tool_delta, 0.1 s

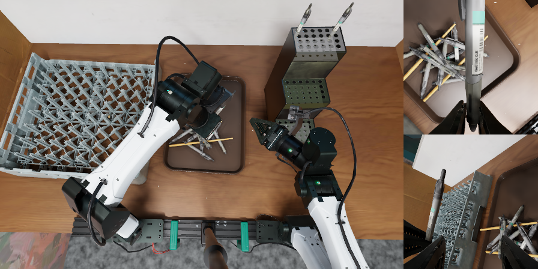R 151 652 267, -66 24 71, 53 82 21, 42. L 10 651 264, 28 95 17, 73 -9 -68, 10. Camera 906, -1 94 34, 100 1 0

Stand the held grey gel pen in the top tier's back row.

R512467515515490522491 L500500500500500500490
